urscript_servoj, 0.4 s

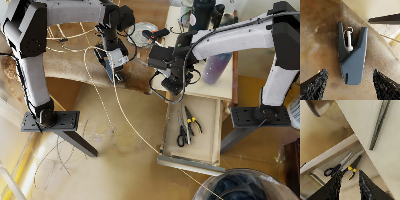R joints 73 105 72 -55 0 28, 96 -80 55, 1 2 -100, 70 -71 0, 29. L joints -45 112 82 -68 1 107, 229 167 61, -11 9 -99, -46 88 13, 71. Camera -280 5 748, 44 1 -90, -1 -100 -2
servoj([1.2805, 1.8375, 1.2573, -0.9593, 0.0078, 0.4954]) # right
rq_move(177) # right
servoj([-0.7903, 1.9567, 1.4307, -1.1825, 0.0151, 1.8598]) # left
rq_move(62) # left

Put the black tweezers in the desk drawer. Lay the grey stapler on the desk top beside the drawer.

servoj([1.1457, 1.9751, 1.4469, -1.0495, 0.0001, 0.4574]) # right
rq_move(178) # right
servoj([-0.7805, 1.9186, 1.4013, -1.1631, -0.0147, 1.9019]) # left
rq_move(60) # left
